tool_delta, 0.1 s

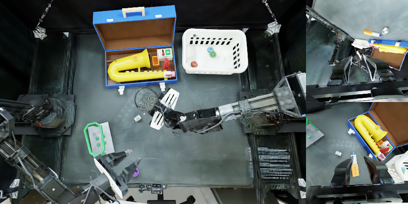R -16 723 166, -47 73 49, 50 -24 84, 34. L -78 650 -41, 71 46 53, -70 41 58, 36. Camera 860, -2 98 22, 100 2 0

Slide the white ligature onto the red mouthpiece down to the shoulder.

R475458512494517507501 L500500500500500500501
